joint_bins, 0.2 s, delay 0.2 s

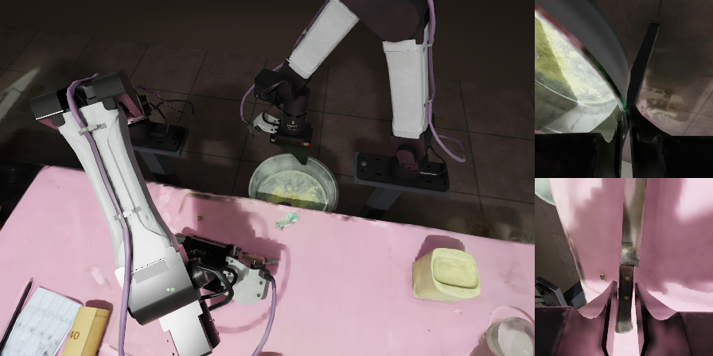R joints 35 133 105 -81 -28 -54, 253 -68 46, -51 21 -84, 85 -5 -53, 17. L joints -111 115 50 -31 -16 -20, -48 84 -59, 30 0 -95, -95 4 -30, 6. Camera 409 71 637, -48 -8 -87, -17 99 0

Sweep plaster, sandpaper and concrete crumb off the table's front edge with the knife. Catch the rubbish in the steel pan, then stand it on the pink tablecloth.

131 129 127 129 126 130 0 128 128 128 128 128 128 0
